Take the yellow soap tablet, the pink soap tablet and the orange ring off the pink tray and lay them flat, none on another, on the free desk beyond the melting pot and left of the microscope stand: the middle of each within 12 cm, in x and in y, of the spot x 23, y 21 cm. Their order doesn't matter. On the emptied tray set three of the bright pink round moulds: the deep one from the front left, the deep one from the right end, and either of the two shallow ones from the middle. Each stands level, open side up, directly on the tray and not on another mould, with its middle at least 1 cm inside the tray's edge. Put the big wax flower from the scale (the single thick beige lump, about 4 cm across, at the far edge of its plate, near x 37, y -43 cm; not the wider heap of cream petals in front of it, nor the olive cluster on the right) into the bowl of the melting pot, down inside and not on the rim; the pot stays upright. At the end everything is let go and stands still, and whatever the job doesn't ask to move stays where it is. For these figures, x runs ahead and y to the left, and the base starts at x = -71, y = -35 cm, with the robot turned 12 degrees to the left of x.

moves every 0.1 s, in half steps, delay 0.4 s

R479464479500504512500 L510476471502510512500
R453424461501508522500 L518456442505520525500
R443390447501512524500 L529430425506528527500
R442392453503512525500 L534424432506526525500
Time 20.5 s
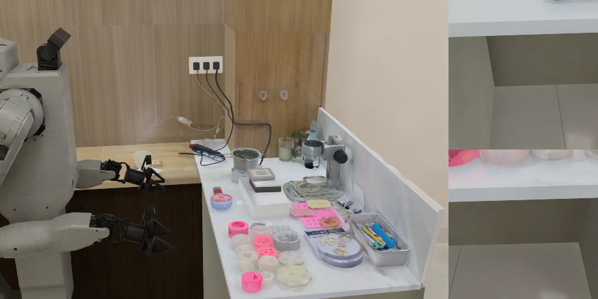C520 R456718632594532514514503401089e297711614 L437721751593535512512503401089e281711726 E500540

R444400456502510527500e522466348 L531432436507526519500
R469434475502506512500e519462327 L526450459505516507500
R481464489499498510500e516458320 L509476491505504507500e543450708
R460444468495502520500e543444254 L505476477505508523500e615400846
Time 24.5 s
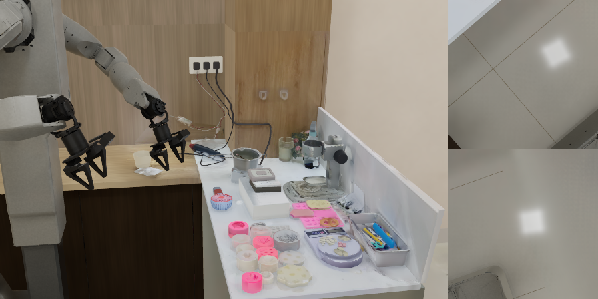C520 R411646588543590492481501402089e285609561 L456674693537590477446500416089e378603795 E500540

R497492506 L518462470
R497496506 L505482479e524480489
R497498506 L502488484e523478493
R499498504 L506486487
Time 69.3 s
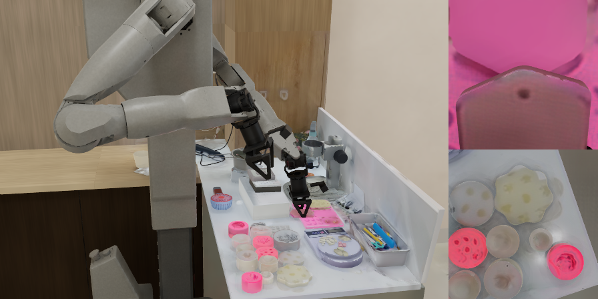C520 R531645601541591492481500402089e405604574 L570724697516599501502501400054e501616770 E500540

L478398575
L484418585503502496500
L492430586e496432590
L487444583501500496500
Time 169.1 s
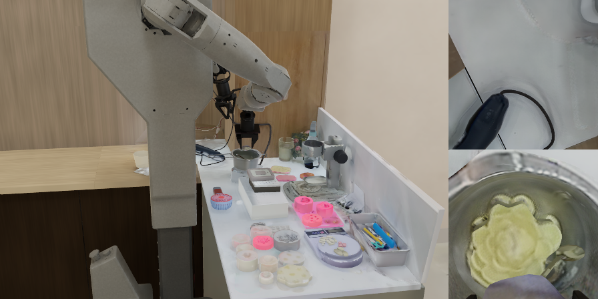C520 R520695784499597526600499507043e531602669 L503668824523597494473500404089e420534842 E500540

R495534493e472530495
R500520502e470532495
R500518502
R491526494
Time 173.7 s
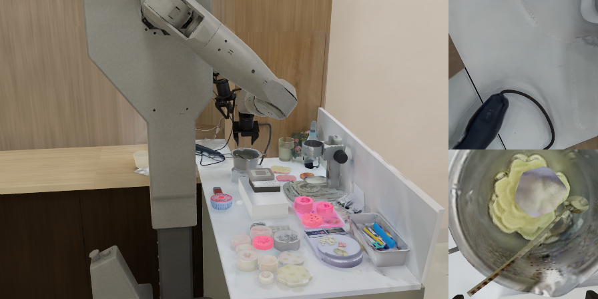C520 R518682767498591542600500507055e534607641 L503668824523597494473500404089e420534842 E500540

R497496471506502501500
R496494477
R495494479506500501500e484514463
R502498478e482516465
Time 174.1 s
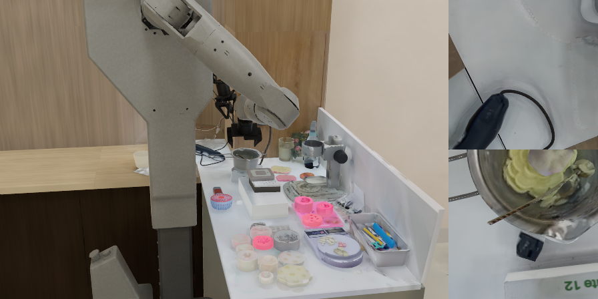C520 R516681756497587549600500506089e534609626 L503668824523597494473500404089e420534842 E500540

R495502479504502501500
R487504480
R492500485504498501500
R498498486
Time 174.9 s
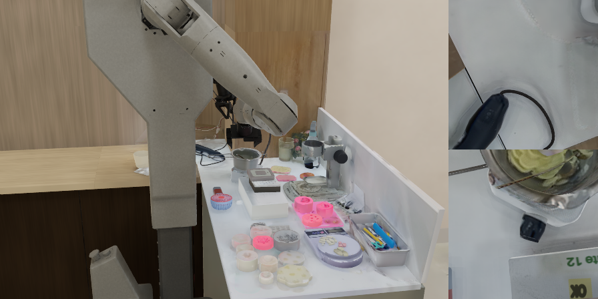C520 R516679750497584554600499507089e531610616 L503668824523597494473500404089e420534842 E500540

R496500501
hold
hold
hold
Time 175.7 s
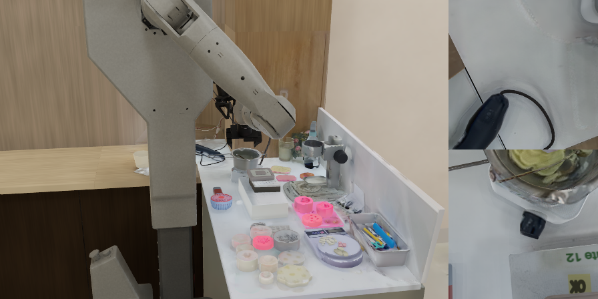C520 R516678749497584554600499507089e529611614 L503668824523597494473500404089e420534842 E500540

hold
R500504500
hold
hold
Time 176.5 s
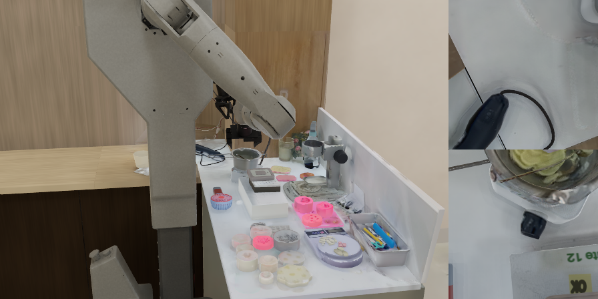C520 R516678749497584554600499507089e529611614 L503668824523597494473500404089e420534842 E500540

hold
hold
hold
hold
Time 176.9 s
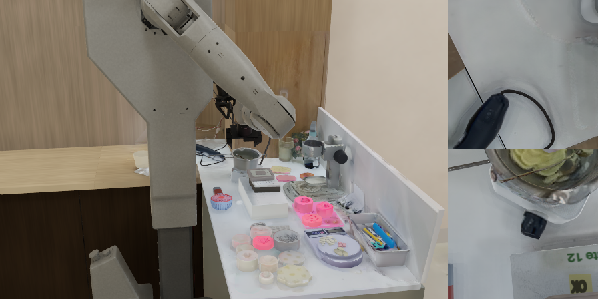C520 R516678749497584554600499507089e529611614 L503668824523597494473500404089e420534842 E500540

hold
hold
hold
hold
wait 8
done
